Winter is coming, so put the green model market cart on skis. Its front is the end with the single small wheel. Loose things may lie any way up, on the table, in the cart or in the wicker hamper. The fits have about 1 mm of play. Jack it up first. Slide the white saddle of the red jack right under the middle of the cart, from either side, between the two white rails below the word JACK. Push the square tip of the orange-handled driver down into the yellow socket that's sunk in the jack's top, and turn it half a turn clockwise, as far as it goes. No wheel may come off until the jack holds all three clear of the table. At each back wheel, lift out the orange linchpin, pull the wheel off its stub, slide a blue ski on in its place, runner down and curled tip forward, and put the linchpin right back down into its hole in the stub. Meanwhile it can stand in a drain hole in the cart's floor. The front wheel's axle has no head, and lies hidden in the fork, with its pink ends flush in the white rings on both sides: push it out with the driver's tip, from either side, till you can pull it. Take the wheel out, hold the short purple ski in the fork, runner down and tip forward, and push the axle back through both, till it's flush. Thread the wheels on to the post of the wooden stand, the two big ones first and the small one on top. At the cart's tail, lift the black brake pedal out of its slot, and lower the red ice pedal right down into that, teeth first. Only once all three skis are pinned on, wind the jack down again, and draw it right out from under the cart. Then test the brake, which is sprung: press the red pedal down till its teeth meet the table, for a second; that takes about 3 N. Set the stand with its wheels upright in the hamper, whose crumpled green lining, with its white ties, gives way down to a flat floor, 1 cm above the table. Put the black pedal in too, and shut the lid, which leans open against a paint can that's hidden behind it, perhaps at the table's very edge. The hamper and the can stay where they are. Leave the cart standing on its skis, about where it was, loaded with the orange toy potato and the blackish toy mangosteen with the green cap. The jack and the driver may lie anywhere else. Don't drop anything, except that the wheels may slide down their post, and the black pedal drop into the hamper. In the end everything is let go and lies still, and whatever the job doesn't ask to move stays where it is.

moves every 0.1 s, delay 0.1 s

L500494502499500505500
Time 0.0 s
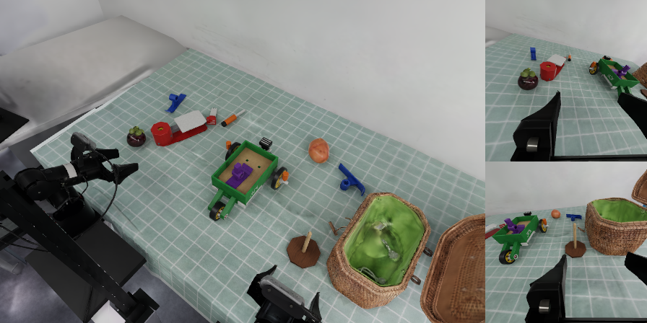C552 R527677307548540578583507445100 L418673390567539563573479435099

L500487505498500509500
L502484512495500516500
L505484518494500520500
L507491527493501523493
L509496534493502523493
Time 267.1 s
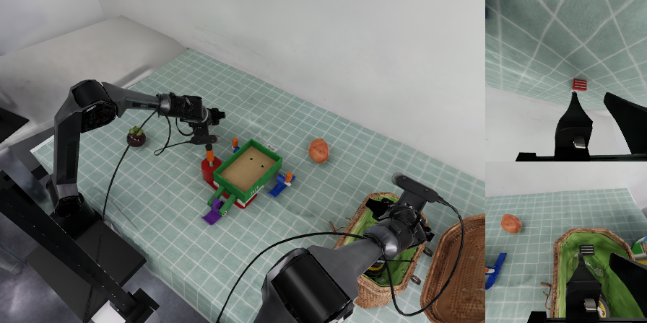C552 R591670344539576552579501439048 L468694449505578563400506501049

L504501511505506505500
L504495506503503501500
L503495505
L503496504
L502496504
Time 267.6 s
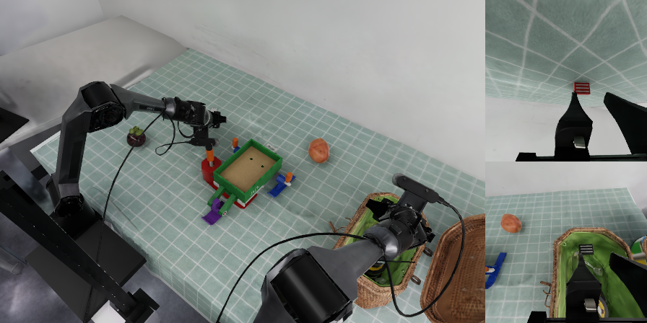C552 R591670343539576552579501439048 L468697451505576565400500507049

L502496503
L501498502
hold
hold
hold
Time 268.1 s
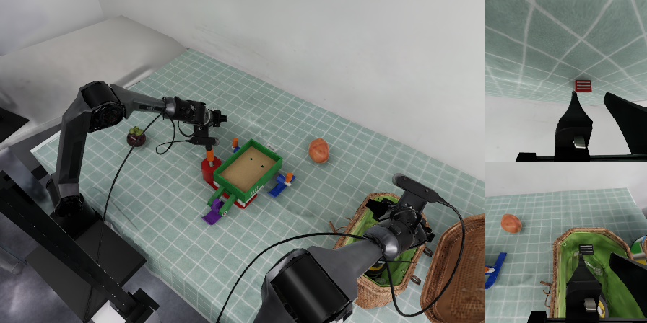C552 R591670343539576552579501439048 L469696452506575566400500509049

hold
L502508508
L503516515500499500500
L503522520
L503524520500498500500
L502515513
L501507506
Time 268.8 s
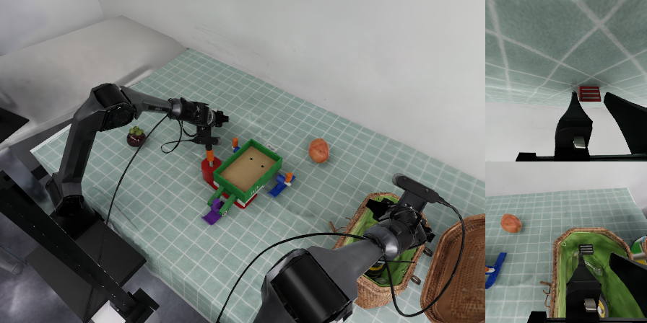C552 R591670343539576552579501439048 L470702459505575566400499508049

hold
hold
hold
L500501499500499500475
L500501499500499500475
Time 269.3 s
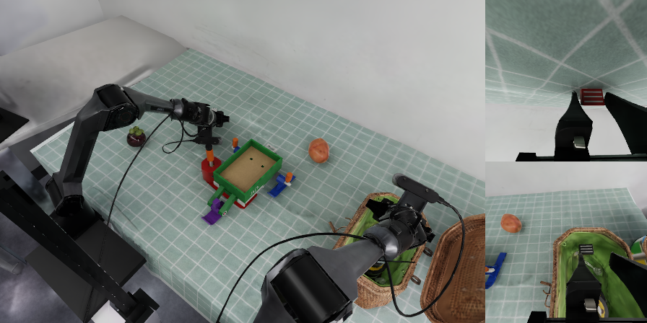C552 R591670343539576552579501439048 L470703460505574567400499508043

L500500499500500500488
L500500500500500500492
L501500499500500500492
L500501499500500500492
L500488499
L500475498500499500490
L506462493497487488490
L512451488495474476490
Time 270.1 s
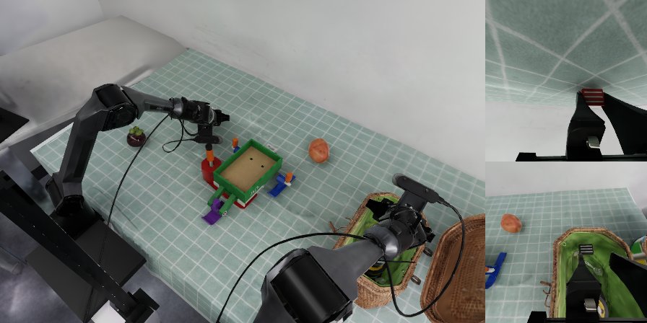C552 R591670343539576552579501439048 L471701460505574567400501506034

L521449479492464465490
L528452471490460459490
L533453463488460457490
L537453458486461457490
L540454453485464459490
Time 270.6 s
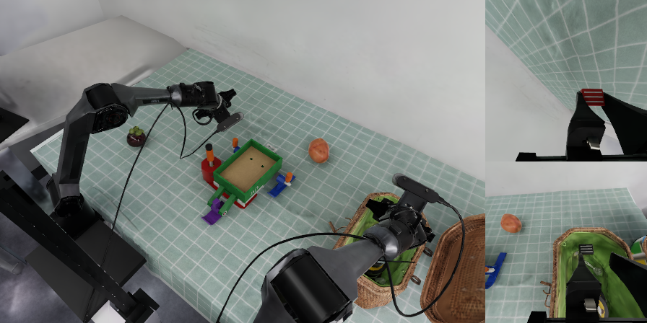C552 R591670343539576552579501439048 L481682452510577563420544459034

L541455450484466460490
L542458447483467461490
L544460446483468461490
L544465448481466460490
L545471450479463459490
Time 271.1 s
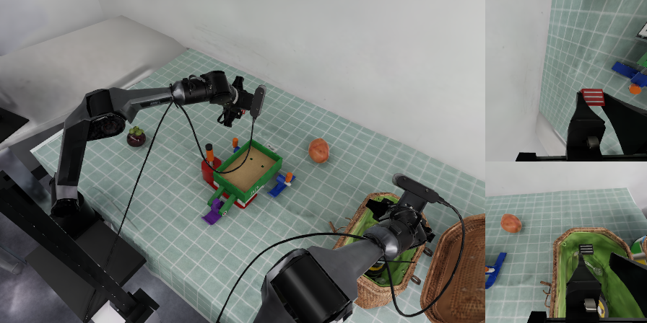C552 R591670343539576552579501439048 L500665433525579556481561423033

L541483455477461460490
L538492459475460461490
L533501466474461464490
L529505471473462466490
L521511478477470474490
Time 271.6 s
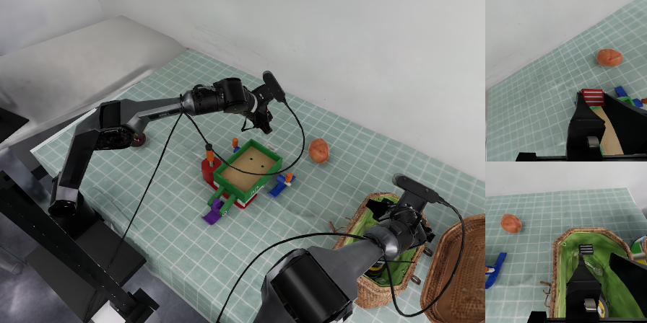C552 R591670343539576552579501439048 L517659417538577552553528420033

L515514483482477480490
L509509489490488488490
L506504492495495493490
L504500495498499497490
L503498496
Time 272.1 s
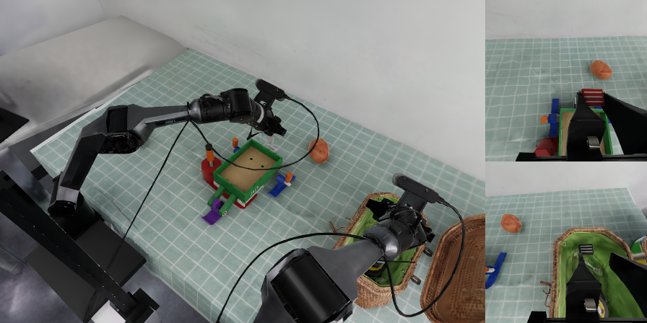C552 R591670343539576552579501439048 L521664413540577549576502435033

L503498496
L503498496
L503498496
L502498497
L502498498
L501498499
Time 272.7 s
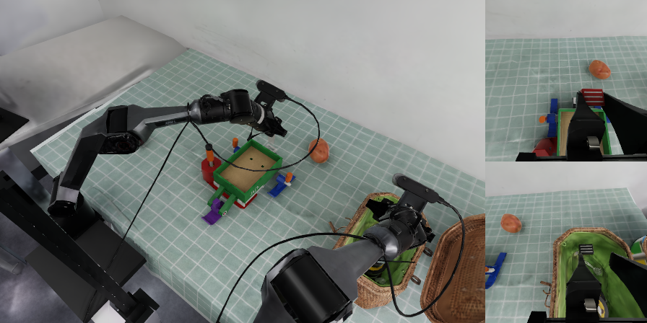C552 R591670343539576552579501439048 L521664412541577549575502434033

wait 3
L499501499
L498502498
L498506499
L498508500
L498505501
L498501501
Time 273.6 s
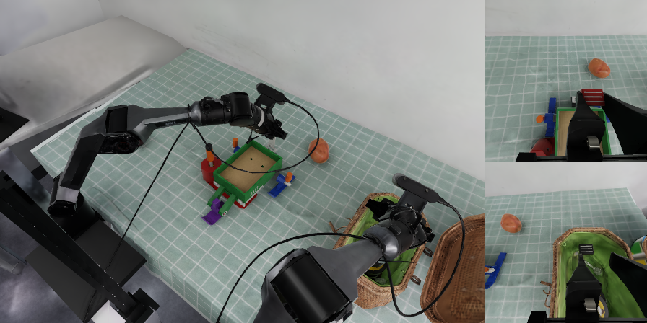C552 R591670343539576552579501439048 L521666411541578548575500434033

L498498502
L498497502
L498497502
L498497502
L498498502
L499499502
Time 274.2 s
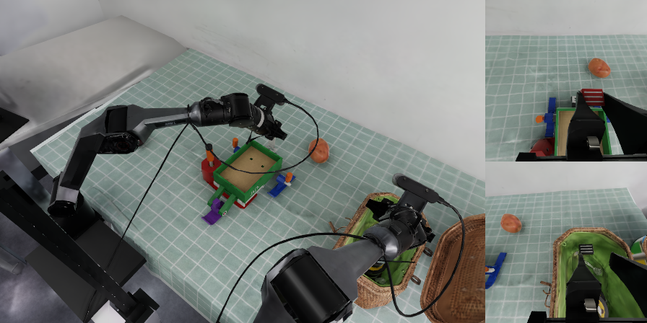C552 R591670343539576552579501439048 L521666411542577548575500434033

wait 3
L500501500
L500503500
L500504500
L500504500
L500504500
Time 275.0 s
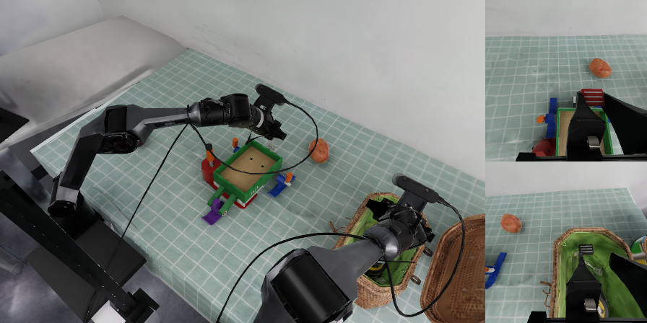C552 R591670343539576552579501439048 L521666412541577548575501434033

L500504500
L500505500
L500505500
L500506500
L500508500
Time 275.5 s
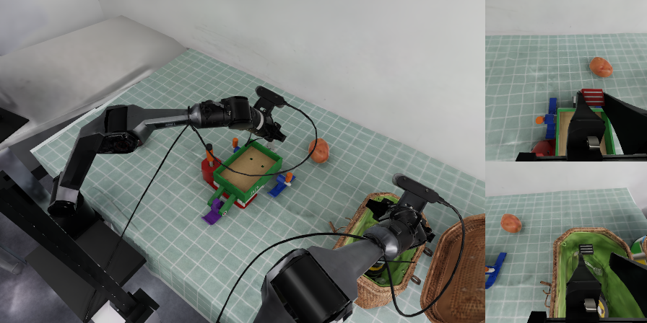C552 R591670343539576552579501439048 L521668412541577548575501434033

L500506500
L500503500
hold
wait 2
L500505500
L500510500
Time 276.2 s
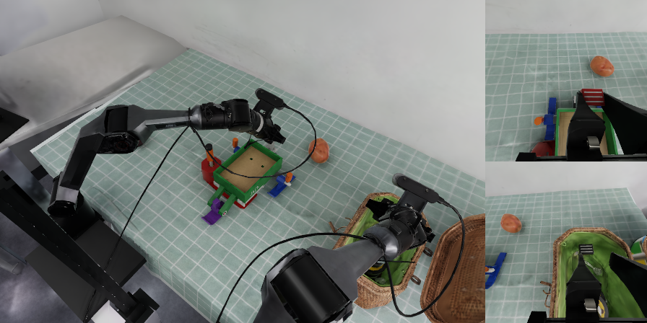C552 R591670343539576552579501439048 L521670412542577548575501434033

L500513501
L500514501
L500515501
L500516501
L501517501
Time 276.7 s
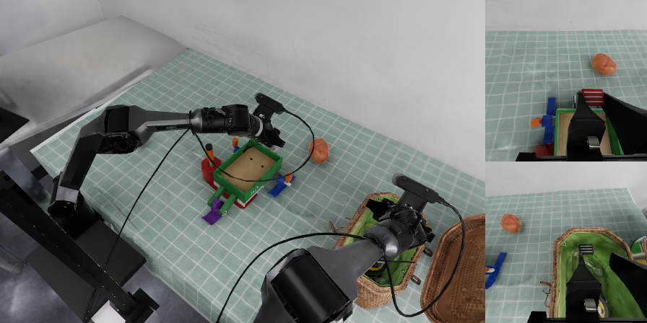C552 R591670343539576552579501439048 L521674412542577548575500434033

L501517501
L500514501
L500511501
L500508501
L500506501
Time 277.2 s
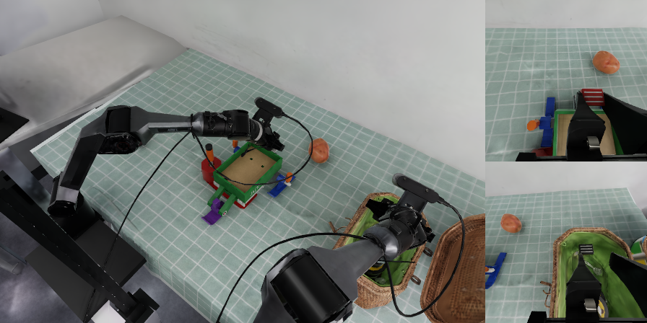C552 R591670343539576552579501439048 L521677412542576549575500434033

L500506501499500501514
L500506501499500501511
L499505501499500501507
L500503501
L500502500
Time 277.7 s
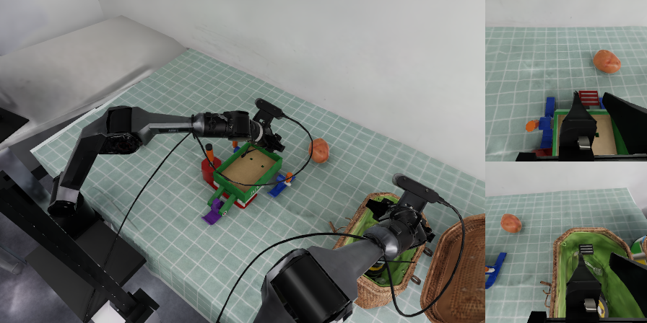C552 R591670343539576552579501439048 L521678412542577548575500434044

hold
L494490493
L488479486
L479474485500507505500
L473472484500514509500
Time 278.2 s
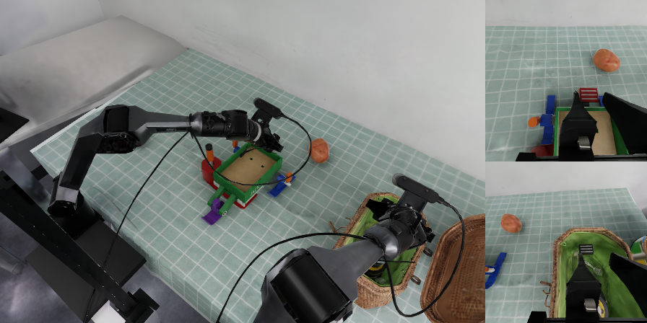C552 R591670343539576552579501439048 L519676410542577548575500434044

L467478486500526514500
L463485489500533517500
L458488494500537517500
L454489494499539515500
L447490494498541514500
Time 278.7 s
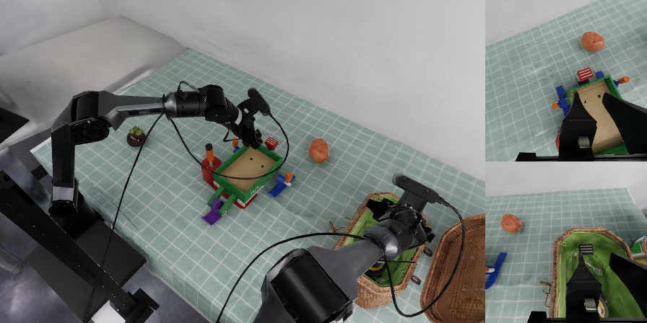C552 R591670343539576552579501439048 L507667406543585530542510410044

L442492493497542514500
L439497492498544513496
L438501491497546513500
L445505489498549510500
L452506488497551507500
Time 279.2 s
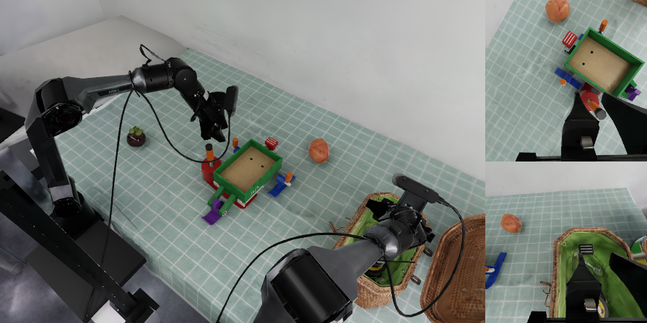C552 R591670343539576552579501439048 L483665405537593502482509402041

L467509487497544503500
L479511486496536501500
L489508489497521501500
L494506491497510501500
L495504493497503502500
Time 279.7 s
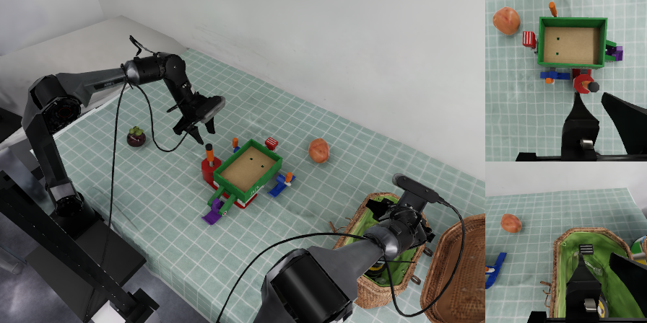C552 R591670343539576552579501439048 L474667404531594484437508423041

L496503493496501502500
L496503493496501502500
L496503493497501502500
L497503495497501502500
L498502497
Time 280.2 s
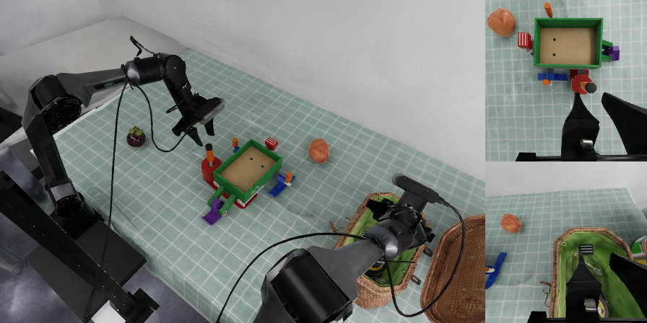C552 R591670343539576552579501439048 L473668402530594482435506424041

L499501498
hold
hold
hold
L504510498
L508520495499500501500
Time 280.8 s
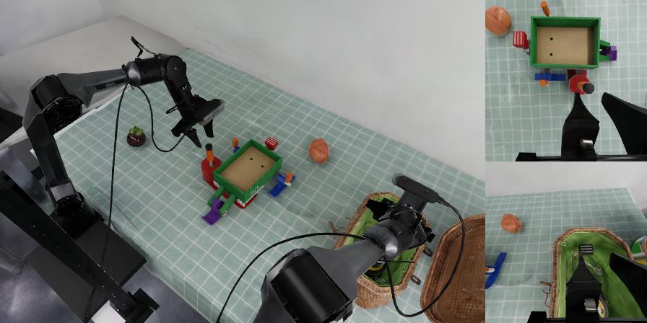C552 R591670343539576552579501439048 L472668402529594480435504424041

L511527493
L513529493499501501500
L510519495
L507509497
L504502499
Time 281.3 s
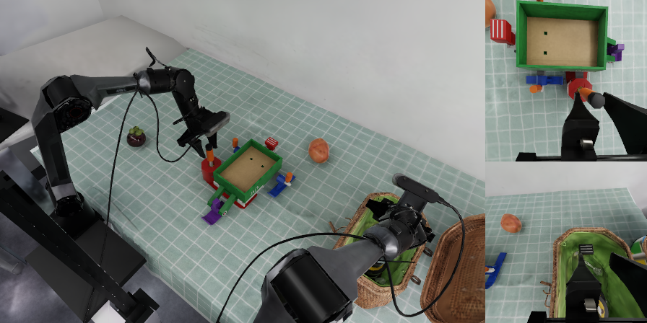C552 R591670343539576552579501439048 L474677399526594477435499424041

L504500499
L503500499
L503500499
L503500499
hold
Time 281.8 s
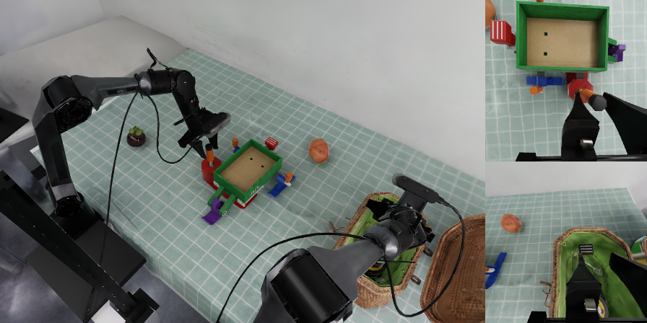C552 R591670343539576552579501439048 L475678399526594477434500424041

hold
hold
L500500500500500500470
L500500500500500500470
L500500500500500500484
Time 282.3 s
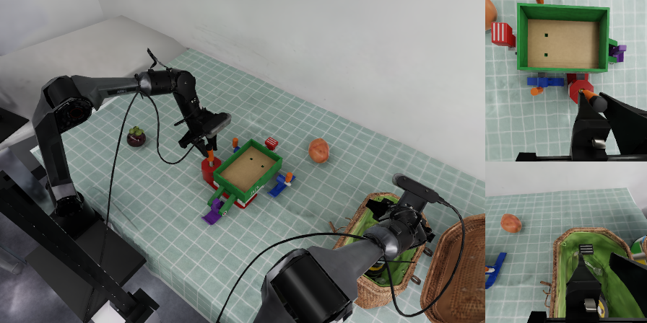C552 R591670343539576552579501439048 L475678399526594478434501425023

L500500501500500500492
L500500501501500500492
L500500501501500500492
L500500501500490500490
L500500501499480500490
L500500501499471500490
L501500501499468500490
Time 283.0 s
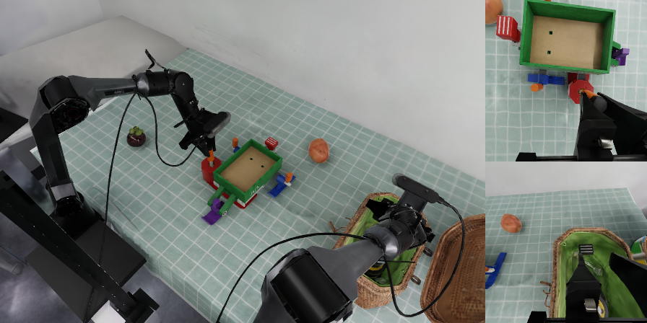C552 R591670343539576552579501439048 L475678399529594481444501417020

L501500501499467500490
L501500501499466500490
L501500501499465500490
L501500501499465500490
L500500501499465499490
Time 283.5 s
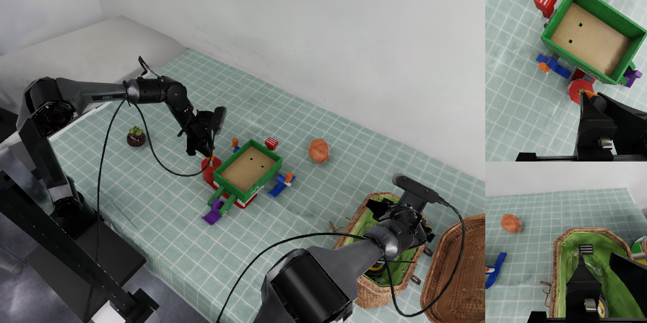C552 R591670343539576552579501439048 L476678399534594495486500401020

L500500501499466499490
L500500501499466499490
L500500501500466500490
L500500501500465500490
L500500501499465499490
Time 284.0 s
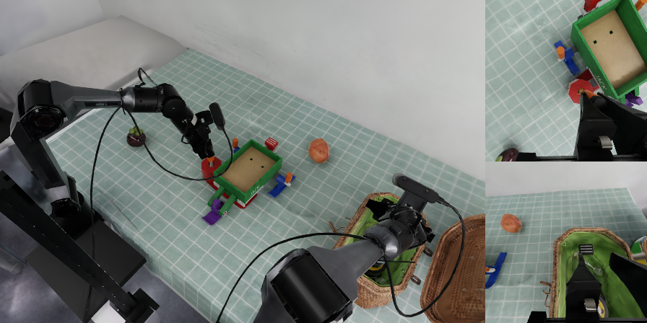C552 R591670343539576552579501439048 L476678400532594512533501406020

L500500501499466499490
L500500501500466499490
L500500501500466500490
L500500501499465500490
L499500501499465500490
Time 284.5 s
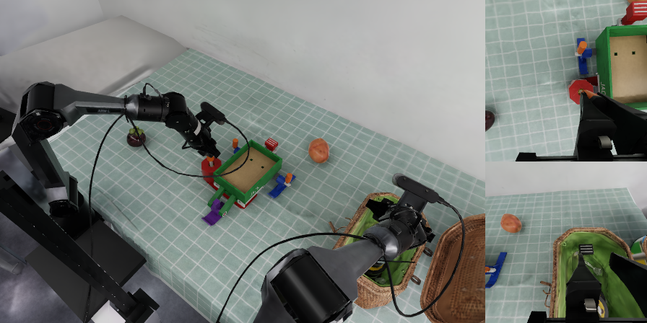C552 R591670343539576552579501439048 L476678400523594526573501431020

L499500501500466500490
L499500500500466500490
L498500500500465501490
L498500500500467501490
L498500500500470500490
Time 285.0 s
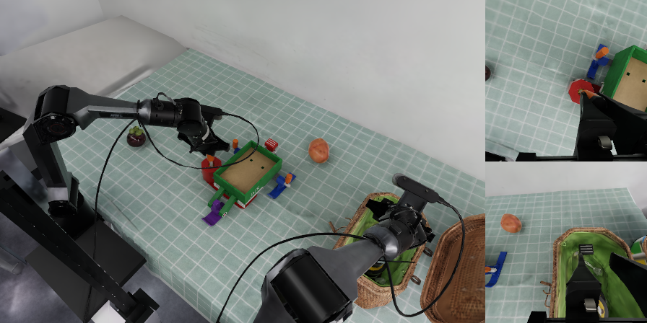C552 R591670343539576552579501439048 L475678400509594533596501472020

L498500500500481500490
L499499500500490501490
L500499500501496501490
hold
hold
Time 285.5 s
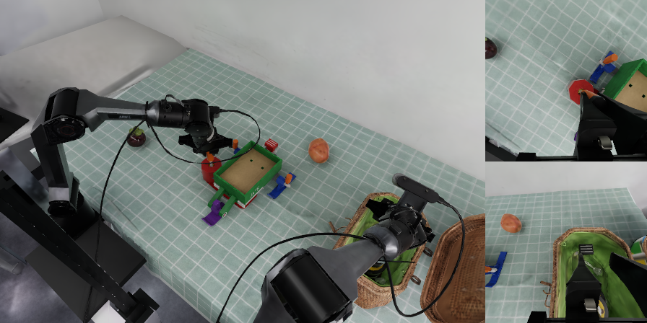C552 R591670343539576552579501439048 L475678401502594534600500492020

hold
L501500500500499500521
L501500500500500500521
L500499500500501500514
L499499502
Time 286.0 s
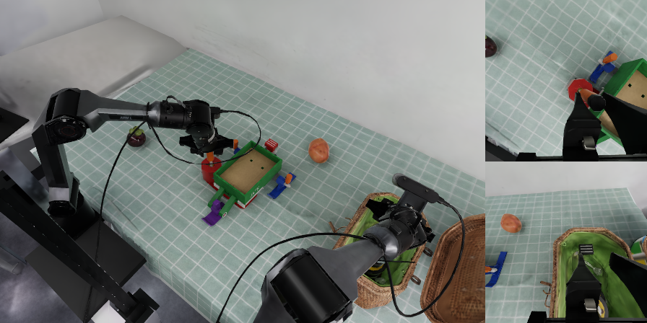C552 R591670343539576552579501439048 L476678400502594534600501493039

L499499502
L499499502
L499500502
L500499502501510500500
L501499503501520500500
L501499502501535500500
L503499502501545499500
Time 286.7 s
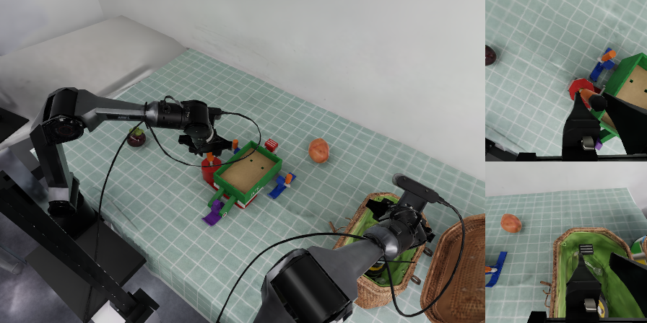C552 R591670343539576552579501439048 L475678400505594534598502480040

L503499500501549499500
L504499499501549499500
L504499498501547499500
L503498497500545499500
L503498497500543499500
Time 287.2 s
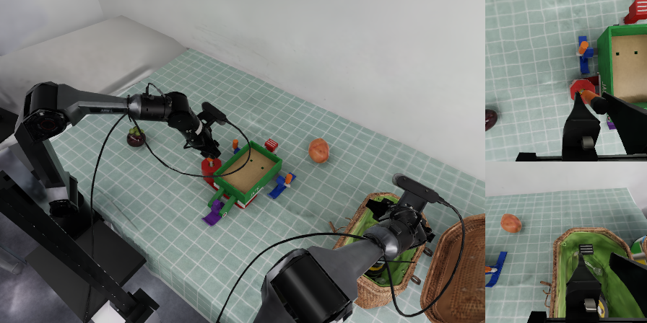C552 R591670343539576552579501439048 L475678400523595523565502424040

L503498498501542499500
L502498498501541498500
L502498498501540498500
L502498498501533498500
L501499498500527499500
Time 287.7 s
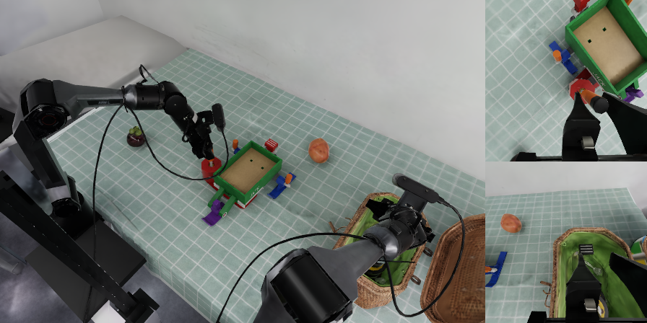C552 R591670343539576552579501439048 L476678400533594505511502401040

L501500498499515500500
L500501498499507500500
L501501498
hold
hold
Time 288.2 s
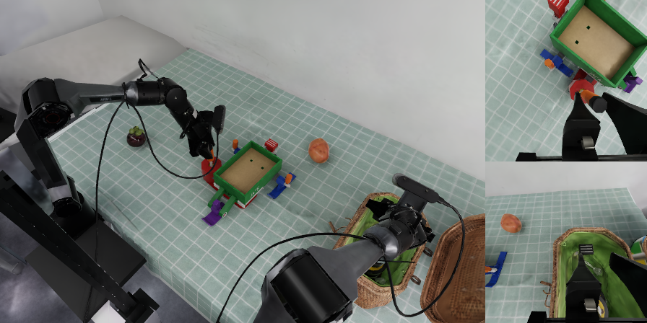C552 R591670343539576552579501439048 L476678400533594499493502400040

L500501499499499500471
L500501499499499500471
L500501500499500500485
L500501500499500500492
L500501500500500500492
